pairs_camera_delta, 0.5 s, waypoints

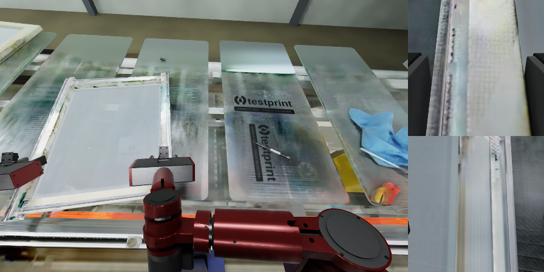R -128 78 517, -23 -9 97, 97 -1 23, 63. L -569 86 535, -13 -24 96, 99 -9 12, 41. Camera 548, 4 -52 -86

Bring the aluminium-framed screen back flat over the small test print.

R: position x=+0 y=+4 z=+13 rotation rx=+0.7 ry=+5.1 rz=-2.8 grip=+1 | L: position x=-1 y=-16 z=+4 rotation rx=-0.1 ry=+0.2 rz=+0.1 grip=+23
